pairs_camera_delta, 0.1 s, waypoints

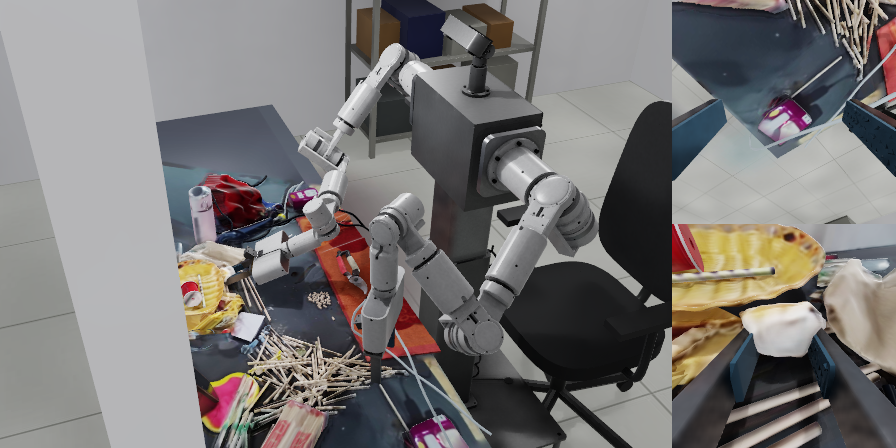R -295 144 2033, -88 39 26, -1 -57 82, 33. L 95 273 1482, 3 82 57, 32 -55 77, 94. Camera 1292, 0 -83 -56

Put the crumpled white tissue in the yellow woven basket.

R: position x=+19 y=-5 z=-4 rotation rx=+0.0 ry=+0.0 rz=-0.1 grip=-4 | L: position x=+1 y=+1 z=+1
